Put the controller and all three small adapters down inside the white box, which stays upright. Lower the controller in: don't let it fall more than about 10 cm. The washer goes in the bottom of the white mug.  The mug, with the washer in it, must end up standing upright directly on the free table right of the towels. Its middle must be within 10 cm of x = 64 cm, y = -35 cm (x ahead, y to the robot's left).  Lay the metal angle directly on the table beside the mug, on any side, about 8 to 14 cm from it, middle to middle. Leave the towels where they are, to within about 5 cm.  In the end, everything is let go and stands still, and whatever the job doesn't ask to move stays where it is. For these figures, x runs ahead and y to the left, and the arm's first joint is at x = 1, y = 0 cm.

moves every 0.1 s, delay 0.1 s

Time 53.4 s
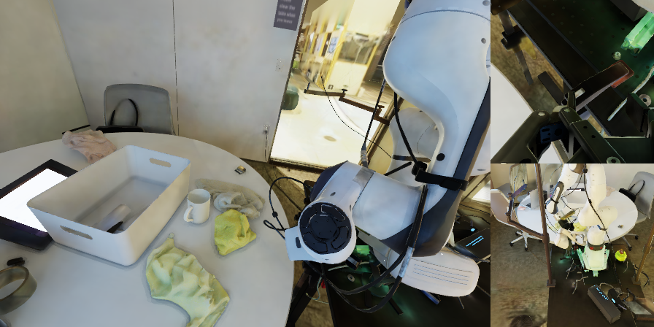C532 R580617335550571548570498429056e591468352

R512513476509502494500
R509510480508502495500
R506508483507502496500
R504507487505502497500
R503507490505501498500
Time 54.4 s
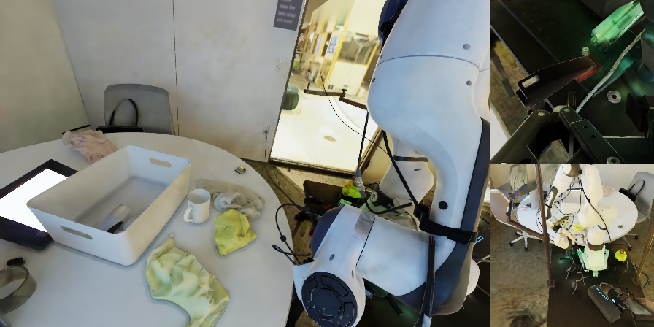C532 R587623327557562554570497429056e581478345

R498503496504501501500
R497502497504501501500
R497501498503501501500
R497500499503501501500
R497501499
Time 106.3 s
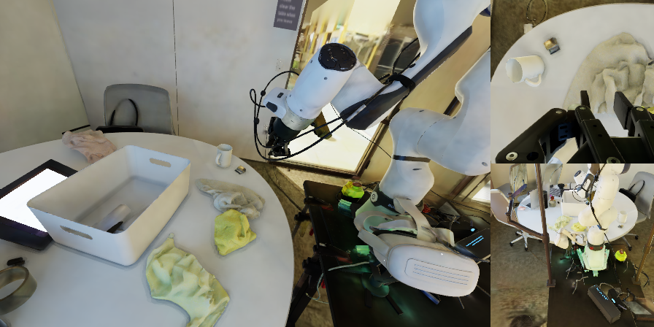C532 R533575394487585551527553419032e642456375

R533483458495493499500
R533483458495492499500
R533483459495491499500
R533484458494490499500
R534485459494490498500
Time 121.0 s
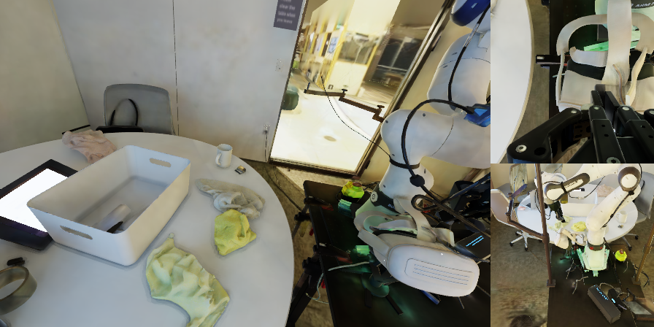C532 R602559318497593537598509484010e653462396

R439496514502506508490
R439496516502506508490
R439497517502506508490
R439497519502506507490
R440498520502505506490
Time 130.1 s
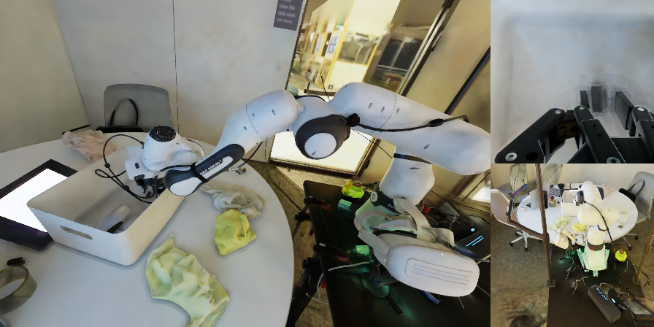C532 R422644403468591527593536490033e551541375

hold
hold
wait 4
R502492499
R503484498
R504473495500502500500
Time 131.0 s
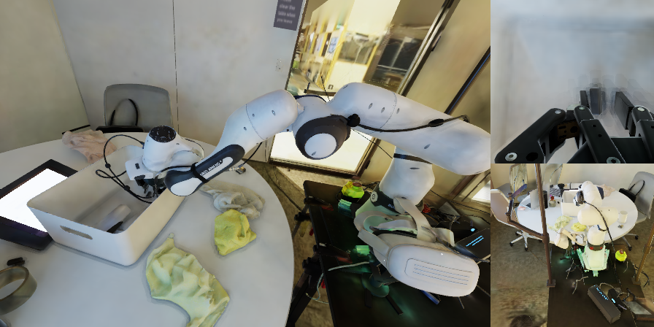C532 R422644403469591528593535490033e551539374

R506464492499504500500
R510451487499508500500
R514442482499511499500
R519433477499516497500
R524428473498519496500
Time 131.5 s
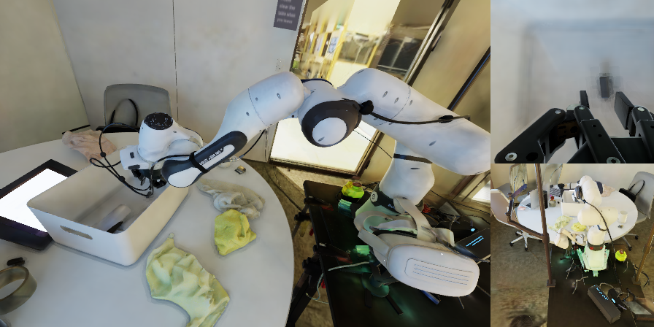C532 R422628399470590531591537483033e552526370

R526426470499522496500
R526428469499524496500
R529432467500525497500
R530435466500526498500
R537442465500523500500
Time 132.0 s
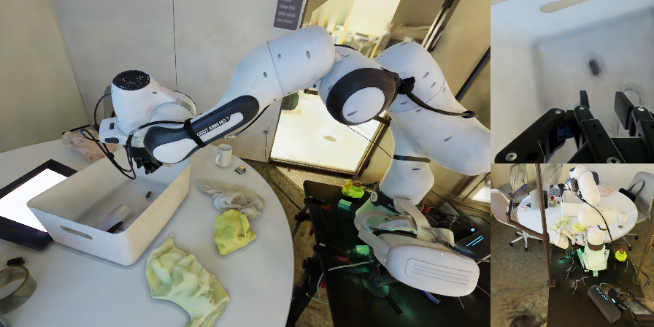C532 R429600388483590539584534458033e557509360

R543448465500521501500
R547459469500516501500
R549467473500512501500
R549472476500509501500
R550477479500507501500
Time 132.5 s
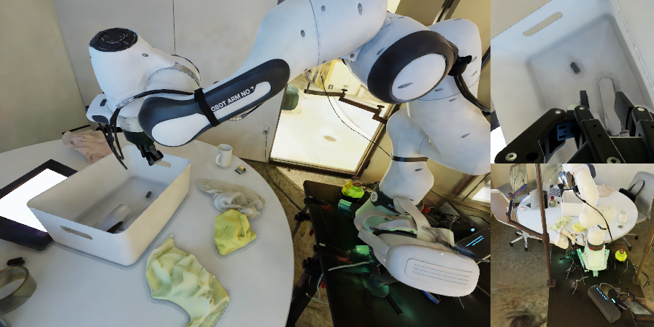C532 R442585377489590543573537443033e566494351

R551478479500506501500
R551479478500505502500
R551480477500503502500
R551482477500502503500
R550483477499501504500
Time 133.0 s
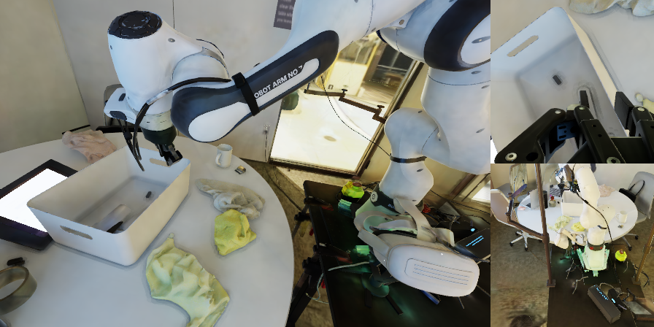C532 R459578370492589546569538438033e577480349

R549484478499500504500
R548485478498500505500
R547485479498499505500
R547485479498498505500
R546486479498498506500
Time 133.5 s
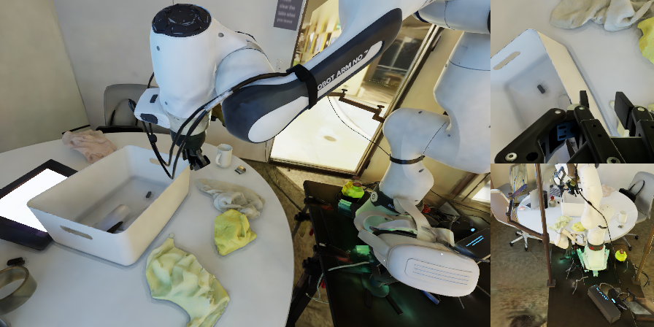C532 R476575363491588547567540438033e591469350

R546486479498498506500
R546487479498497506500
R545487479497497506500
R544487480497497506500
R544486480497497506500
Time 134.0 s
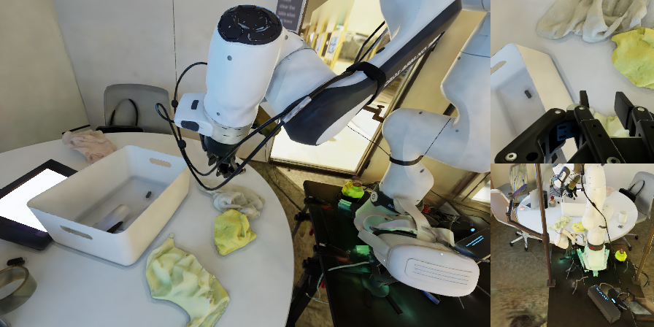C532 R494573357488588547567542439033e605461357

R544486479497496506500
R544485479497496506500
R544485480498496505500
R544484481498496505500
R544483483499496505500
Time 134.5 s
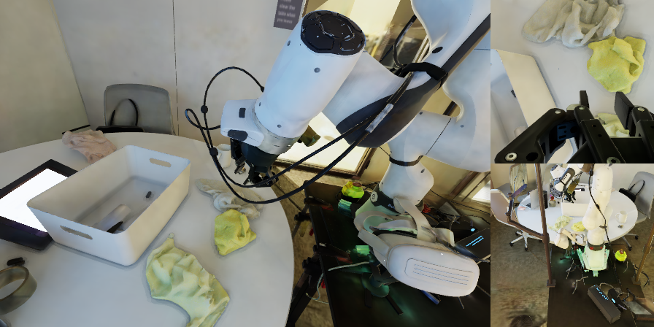C532 R512573349483588545569543441033e617456365

R544482485499496504500
R544481486499496504500
R544481486499496504500e543498526
R544481487500496504500e543500526
R544481488500496504500
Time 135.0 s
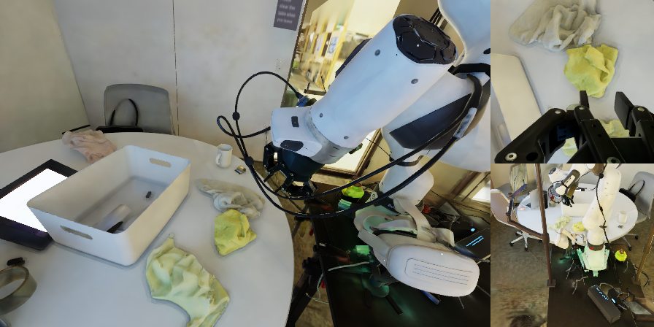C532 R530572343480588543572543445033e629455374

R543482489500496503500
R543482489499495502500
R544482488499495502500
R546483486498495501500
R547483485498495500500
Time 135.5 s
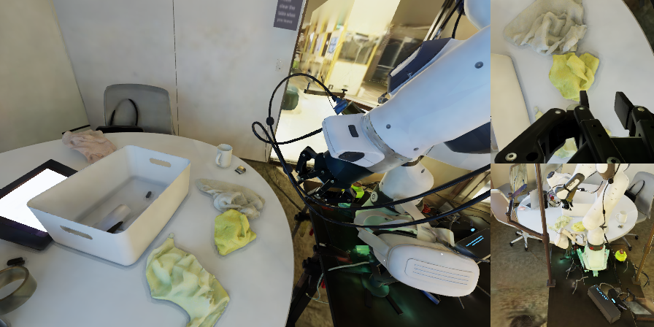C532 R547570339476587543576544452033e641456383

R547483485498494500500
R547483486498493500500
R547483486498492499500
R548484487498492498500
R547484487498491498500
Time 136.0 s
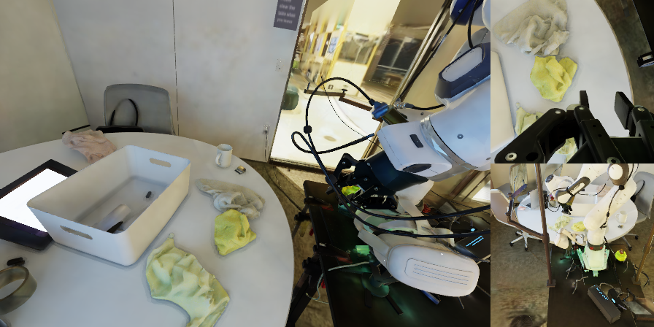C532 R565568335475587542581543459033e649460394

R547484488498489497500
R548484488498488496500
R548483488498487496500
R548484489498486495500
R548484489498485495500
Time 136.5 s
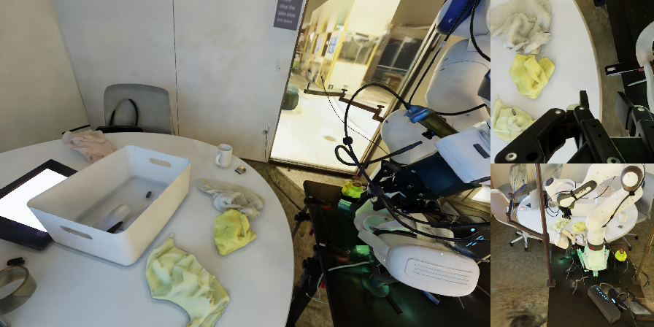C532 R583567332474588539588539471033e652466406

R548485490498485494500
R549486490499484494500
R549488490499484494500
R550489491499483494500e495521529
R550491492499483494500e493519526
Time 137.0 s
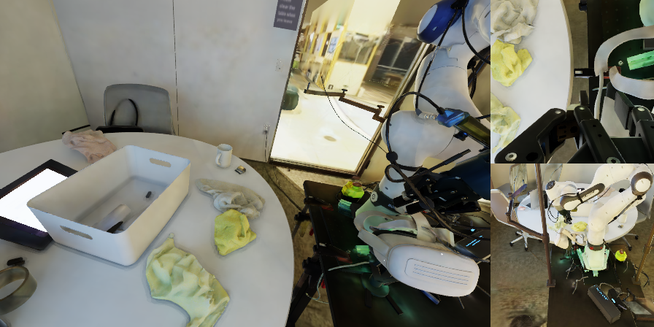C532 R601567330474590536594532488033e649472417

R550492493499483494500
R549493493499483494500
R550496494500483494500
R550499495500483494500
R551501495500483494500
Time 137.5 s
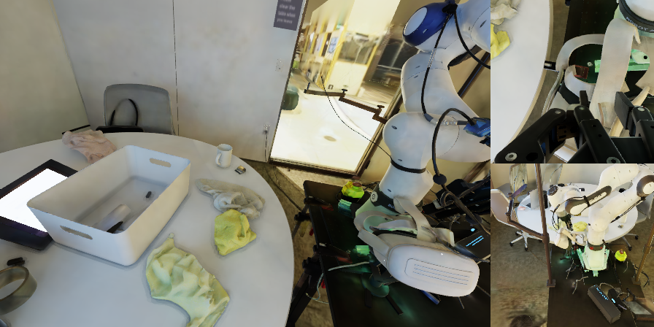C532 R619569330474591533597525507033e643476423

R550504497501484495500
R549507498501484495500
R549509498501484495500
R548514498502484495500
R548518498502484495500
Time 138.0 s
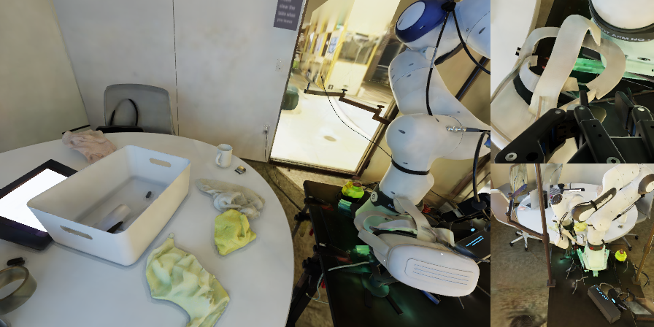C532 R635574332473591531595520526033e634475423

R547521498502485495500
R547524498503486495500
R547526498503486495500
R547527498503487495500e509472459
R549529497504487495500e515470451
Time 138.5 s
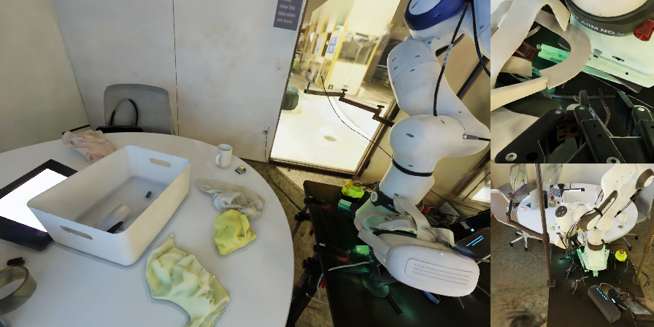C532 R648585334471591530590515542033e631469414

R549529495504487495500
R551530494505486495500
R554529490505486494500
R557529486506486493500
R555525485506488493500
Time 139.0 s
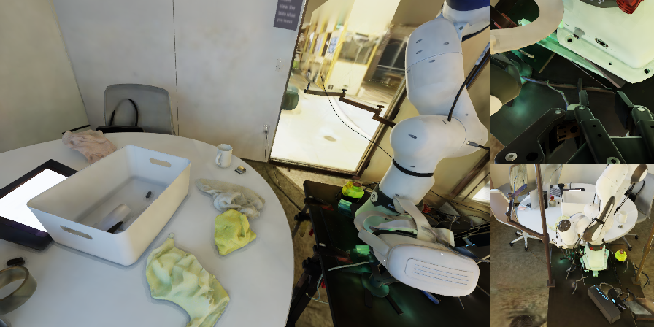C532 R658597334468591528582512556033e636461397

R554525480506489493500
R552525473506489494500
R549524469505490495500
R548527467505491495500
R546529468504493495500
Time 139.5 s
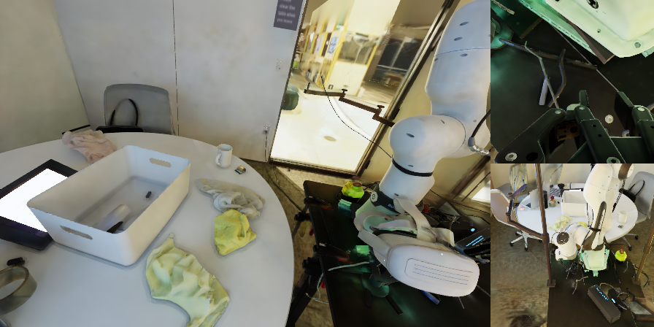C532 R669607329467590528574506567033e643456372

R543528471504495495500
R540525474503496495500
R534517479502498495500
R529515481501499495500
R525513482500499496500
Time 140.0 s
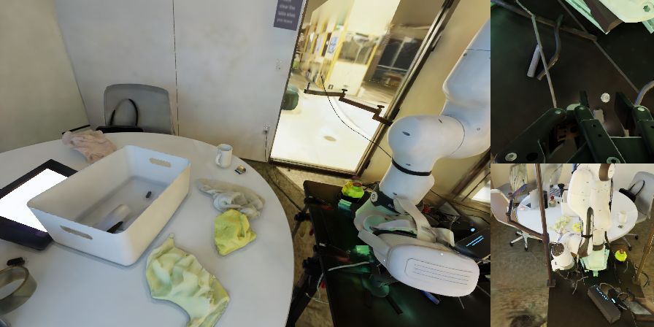C532 R676615324468590530569501572033e647458350

R521512482499499497500
R520511482499500497500
R520510483498501496500
R520510483498501496500
R519509483498500497500
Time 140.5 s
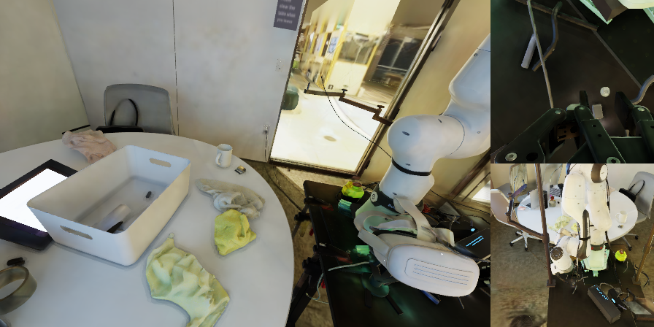C532 R678620323468590530568500573033e647460342

R519509483498500497500
R519506483498500497500
R519504484498501497500
R518501485498501497500
R517500485498501497500
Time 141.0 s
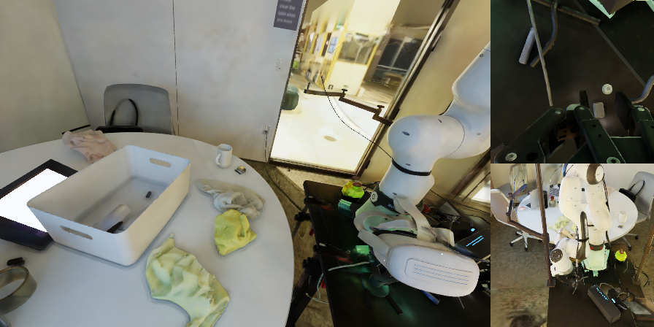C532 R678622323468589531568499573033e648462338

R517499485497501497500
R517499485497501497500
R514499487498500498500
R510500492
R505501497
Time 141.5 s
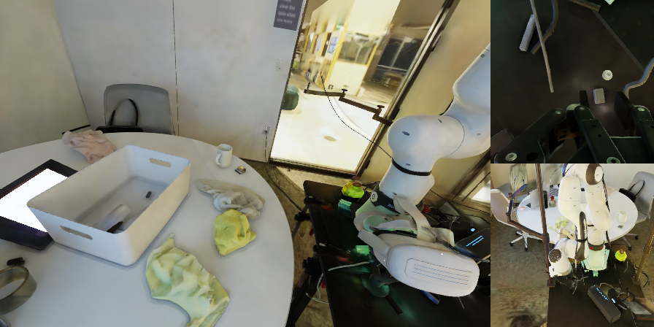C532 R682622319470591529568499573033e648462337

hold
hold
hold
hold
hold
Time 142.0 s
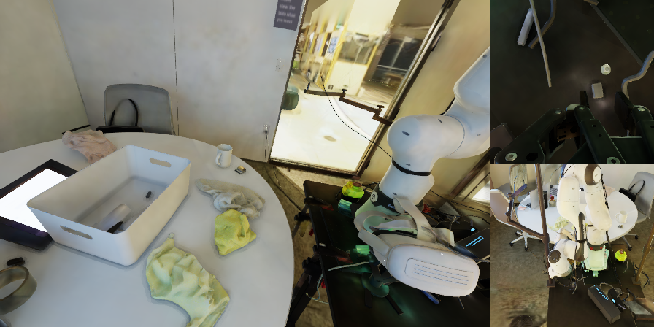C532 R683622319470591529568499573033e648463336

R498499500
R498499500
R498499500
R498499500
R499499500
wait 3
R499499500
R499499500
R499499500
R498508503500498500500
R498515506500497500500
R498520509500496500500
R501521510501497499500
R503521509
R504520507
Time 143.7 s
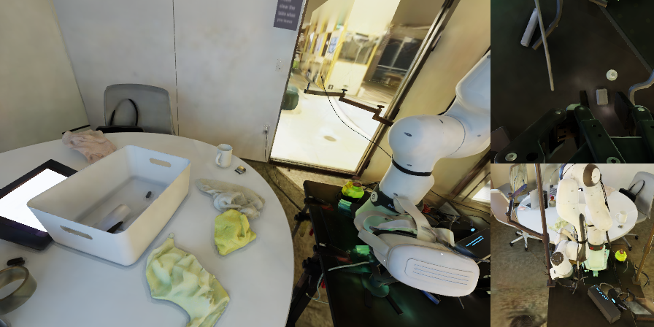C532 R681626321467591526564502577033e649465333

R504519505
R504517504502501498500
R505516504
R505516503
R506513502
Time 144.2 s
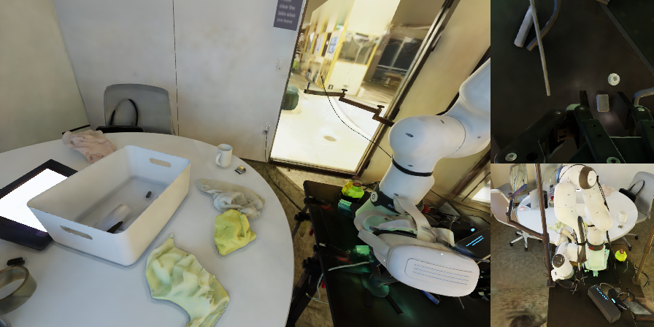C532 R680630322467590527564501577033e650467329

R507512502
R507512501
R507510501
R507509501
R507508501
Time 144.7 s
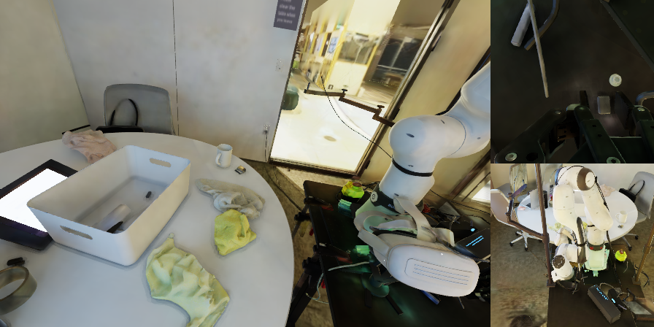C532 R679632322467590527564501577033e651468327

R507507501
R507507501
R506506501
R504505501
R502503500
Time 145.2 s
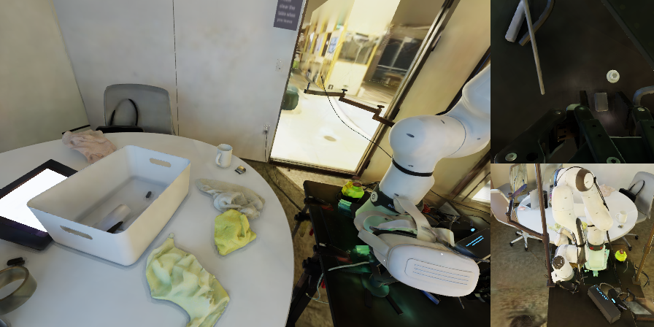C532 R681633322468591528565499576033e651469326

hold
hold
hold
hold
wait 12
R499499501
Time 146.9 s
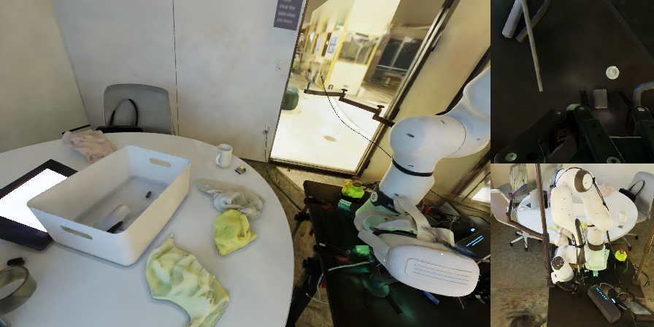C532 R682634322469591528565499576033e651470325

R499500502
R499500502
R499500502500500500467
R499500501500500500467
R500499501500500500470
R500499500500500500480
R501500500500500500488
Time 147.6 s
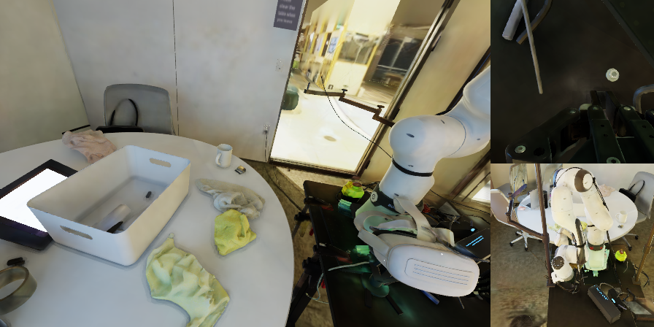C532 R681634322468591528565499576012e651469326

R501500500500500500488
R501500500500500500488
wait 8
R500489499499501500490
R499477498499502501490
R493465499497504503490
R484457500495507505490
R474454503492509507490
R466454505490510508490
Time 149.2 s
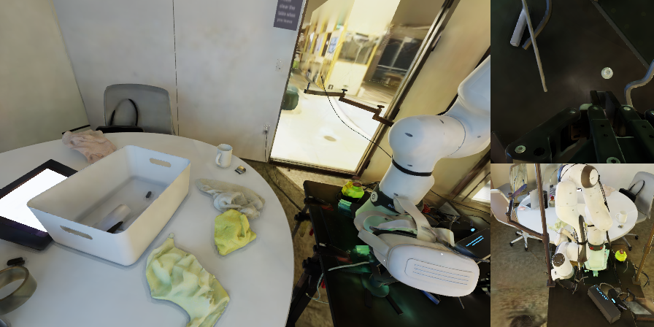C532 R681625321467591525569505572012e649464336

R462458506489511509490
R461462507488512509490
R462466507488513508490
R464468507488513507490
R465467507489513506490
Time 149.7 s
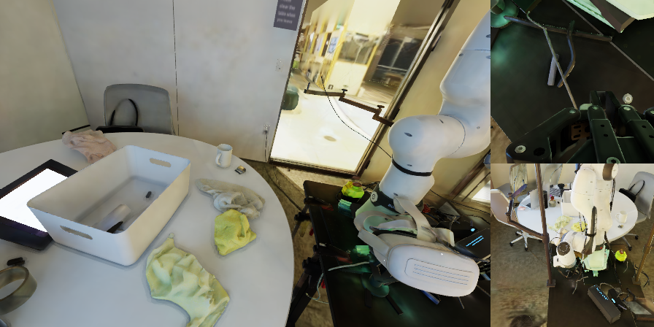C532 R668612323461590518577522559012e645457361

R467466507490512506490
R469464506491512504490
R470462504492511503490
R471458503494512501490
R471455503495512499490
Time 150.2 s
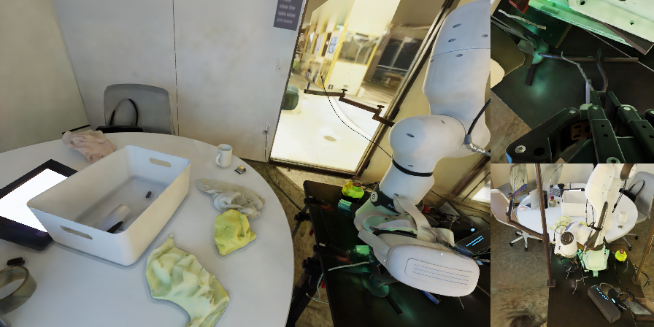C532 R655601324455588514583535543012e640458386

R470446501498512496490e474530585
R468438500501512493490e479536582
R468434498503512491490
R468433497505511489490
R464437496506512490490
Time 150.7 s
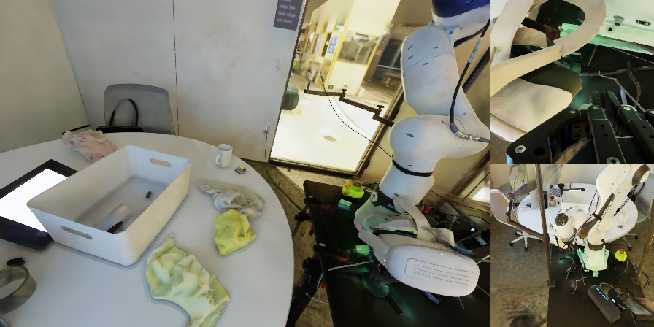C532 R642580323460589521590534526012e634465409

R457442495507513491490
R453455496506513494490
R453466498506512495490
R455474499505511496490
R455481501504511497490
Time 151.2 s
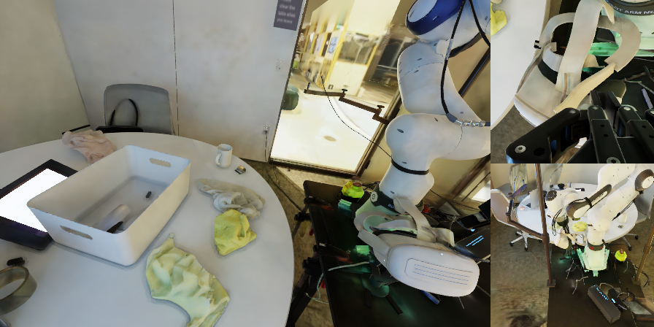C532 R625565322470591530595529509012e638471417

R455485501504511498490
R454488502503510498490
R453492502503510499490e519489480
R452495502503510499490e518487475
R451498500502510499490
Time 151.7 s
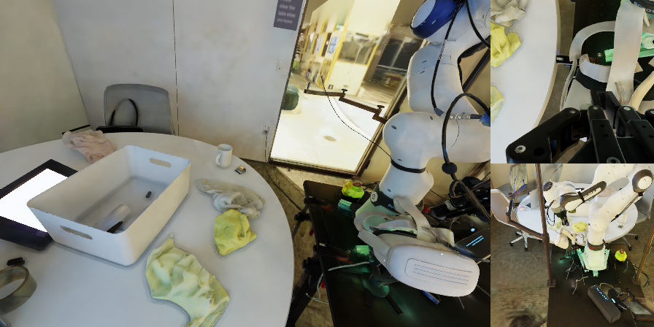C532 R607562324473590535595531492012e644470414

R451502498501510499490
R450504498501509499490
R450505498501509499490
R450506499501508499490
R449506500501508498490
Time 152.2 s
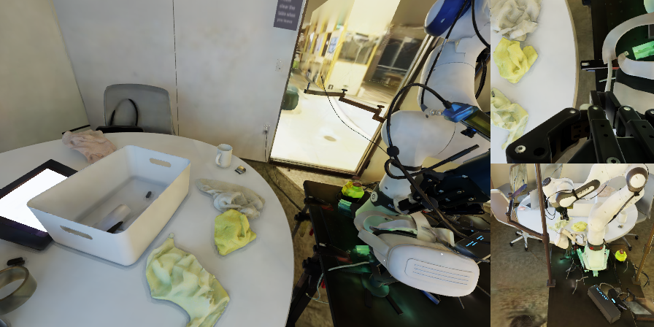C532 R590564326475589537591535478012e648466407

R448507500501508498490
R447507501502507497490
R447508502502506497490
R446509503502505497490
R445509505502504496490
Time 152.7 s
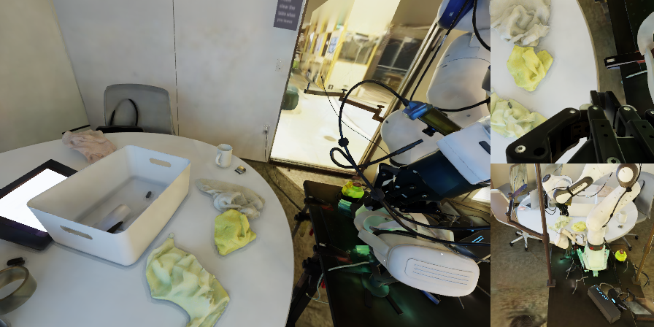C532 R573566328478589539588536468012e646461397

R445509506503503495490
R444509507503502495490
R444510508503501495490
R443511509503501494490
R443511510503501494490
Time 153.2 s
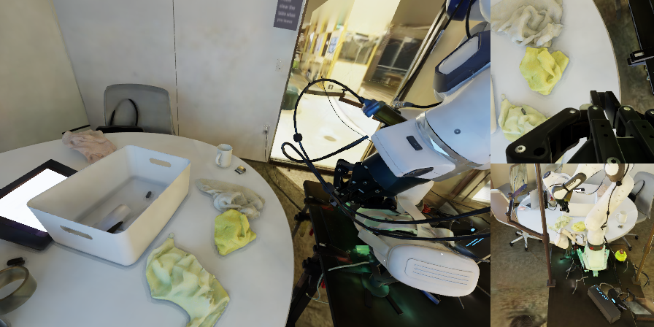C532 R556568332482590541587534463012e639457386

R442511511503500494490
R441512512503499494490
R442512513504499493490
R441513515504498493490
R441513515504497493490
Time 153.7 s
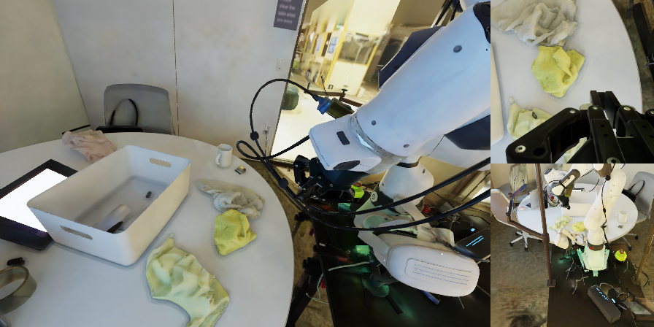C532 R538570336488590542587530462012e630455376

R441514515504497492490
R442514516503497492490
R443515516503497491490
R444516515502497490490
R444517515501497490490
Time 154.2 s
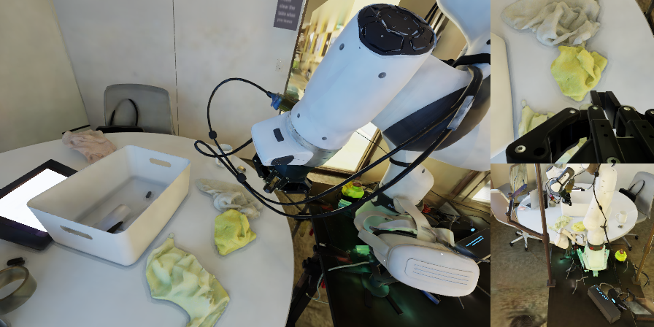C532 R521573343492589545590526465012e618456365

R444517516501496491490
R444518516501496491490
R444518517501495492490
R444519517500495492490
R444520518500495492490
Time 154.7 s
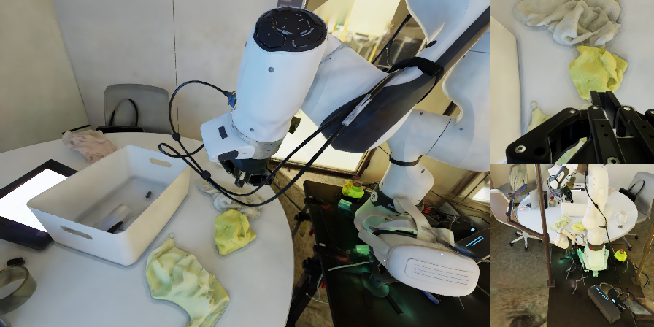C532 R504576349497589545593519469012e606461356

R444520519500494493490
R444521520499494494490e452528483
R445522520499493494490e453529487
R446523520498493495490
R447524519497492495490
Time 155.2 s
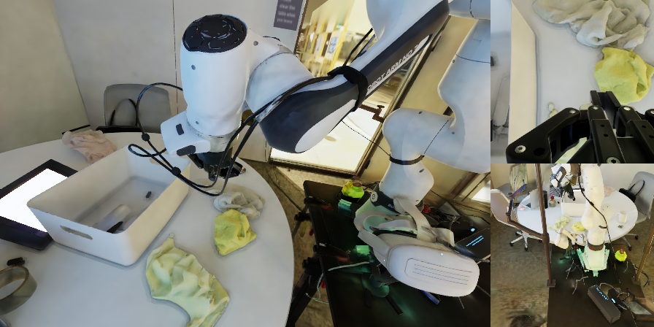C532 R487579357498589545596515475012e594467351

R448525518497491495490
R448527519496491496490
R448528520496490497490
R449529521496490497490
R450530522496489498490
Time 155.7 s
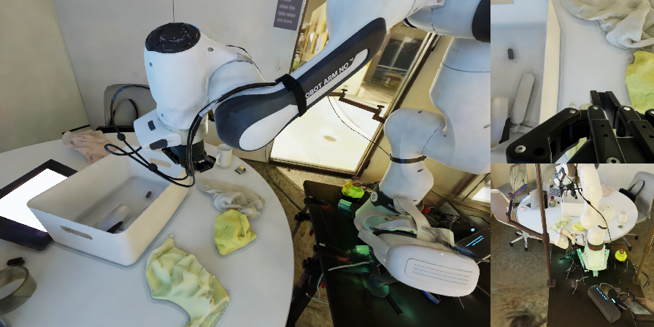C532 R470583364495590542598513483012e583474351

R450530522495488499490
R451531522495487500490
R452532524494486502490
R453533525494486503490
R454534525494486503490
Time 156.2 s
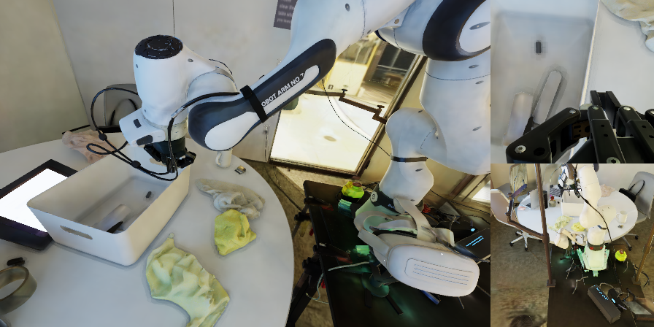C532 R454589373485592537598517497012e574482354

R456536525495486503490
R457539525495485504490
R457541524495485504490
R459545524495486504490
R461547523496487504490
